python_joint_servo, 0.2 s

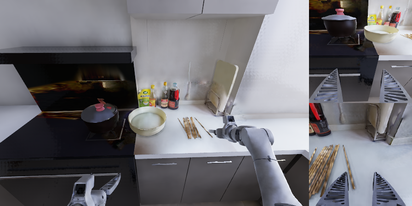R joints -38 -12 12 -98 3 -62 10, 694 -400 44, 76 -8 -64, -10 -99 0, 75. L joints 110 0 -4 -149 -2 28 -3, 378 250 66, 87 0 -50, 0 -100 0, 119. Base. Camera 48 26 641, 87 0 -50, -1 -100 0
right.servo_j([-0.665, -0.216, 0.213, -1.710, 0.060, -1.074, 0.170])
right.gripper.move(0.075)
left.servo_j([1.927, -0.005, -0.072, -2.592, -0.035, 0.487, -0.044])
left.gripper.move(0.119)
base.move(0.000, 0.000, 0.000)

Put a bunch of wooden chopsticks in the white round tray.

right.gripper.move(0.074)
base.move(0.008, 0.005, 0.000)
